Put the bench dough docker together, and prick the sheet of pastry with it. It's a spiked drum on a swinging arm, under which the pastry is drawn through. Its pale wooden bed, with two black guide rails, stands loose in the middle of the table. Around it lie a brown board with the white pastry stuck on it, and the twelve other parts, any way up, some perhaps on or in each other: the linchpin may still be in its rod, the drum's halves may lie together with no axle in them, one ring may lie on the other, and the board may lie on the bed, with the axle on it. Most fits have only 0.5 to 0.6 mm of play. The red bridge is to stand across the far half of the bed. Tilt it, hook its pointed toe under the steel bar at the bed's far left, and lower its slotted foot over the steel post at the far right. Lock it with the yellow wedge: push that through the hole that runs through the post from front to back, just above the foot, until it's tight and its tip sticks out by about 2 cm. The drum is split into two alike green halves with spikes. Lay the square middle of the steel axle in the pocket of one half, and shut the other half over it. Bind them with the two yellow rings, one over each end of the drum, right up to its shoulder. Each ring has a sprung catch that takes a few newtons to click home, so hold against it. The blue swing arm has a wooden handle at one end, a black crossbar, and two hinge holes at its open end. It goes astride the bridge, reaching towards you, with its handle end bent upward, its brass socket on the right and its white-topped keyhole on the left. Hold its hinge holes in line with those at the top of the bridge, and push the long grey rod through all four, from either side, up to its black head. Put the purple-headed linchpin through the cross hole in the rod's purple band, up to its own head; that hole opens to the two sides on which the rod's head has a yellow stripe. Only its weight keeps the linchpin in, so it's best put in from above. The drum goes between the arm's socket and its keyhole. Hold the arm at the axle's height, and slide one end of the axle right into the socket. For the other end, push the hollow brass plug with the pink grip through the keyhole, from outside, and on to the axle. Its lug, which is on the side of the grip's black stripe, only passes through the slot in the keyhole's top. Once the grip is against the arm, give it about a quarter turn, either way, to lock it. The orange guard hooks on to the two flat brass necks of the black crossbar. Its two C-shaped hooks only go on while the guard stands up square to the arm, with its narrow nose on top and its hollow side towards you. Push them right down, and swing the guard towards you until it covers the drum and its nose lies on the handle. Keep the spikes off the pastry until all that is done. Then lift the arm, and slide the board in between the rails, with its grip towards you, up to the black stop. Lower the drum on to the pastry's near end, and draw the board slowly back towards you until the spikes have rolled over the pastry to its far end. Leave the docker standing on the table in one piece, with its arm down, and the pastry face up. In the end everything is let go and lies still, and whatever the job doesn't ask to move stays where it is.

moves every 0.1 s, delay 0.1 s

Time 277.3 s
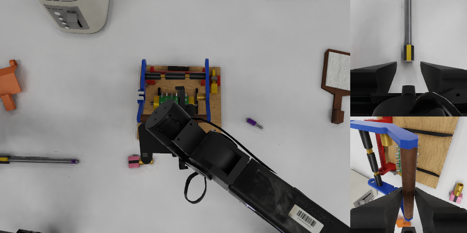C576 R501653290480586546497547412019 L381679270550587500497501400041

R504502499
R502501499
hold
hold
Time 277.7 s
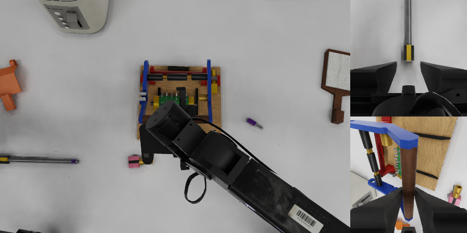C576 R502653290482587546498547412019 L381679270550587499497501400041

hold
R500503500
R500505500
R499506501
R498506501
